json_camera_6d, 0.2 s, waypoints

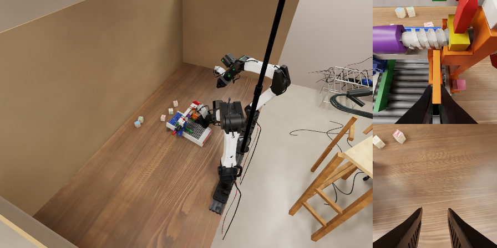R 219 -257 1427, -41 40 82, 58 -58 57, 34. L 64 -19 1355, -72 8 69, 50 -62 60, 7. Camera 1046, 0 -70 -72
{"right": {"position": [0.219, -0.257, 1.427], "rotation": [-0.704, -0.710, -0.011, 0.578, -0.582, 0.572], "gripper": 0.034}, "left": {"position": [0.064, -0.019, 1.355], "rotation": [-0.482, -0.777, -0.405, 0.504, -0.624, 0.597], "gripper": 0.007}}

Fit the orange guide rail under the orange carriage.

{"right": {"position": [0.218, -0.257, 1.427], "rotation": [-0.703, -0.712, -0.011, 0.579, -0.581, 0.572], "gripper": 0.034}, "left": {"position": [0.061, -0.019, 1.354], "rotation": [-0.477, -0.772, -0.419, 0.497, -0.630, 0.597], "gripper": 0.000}}
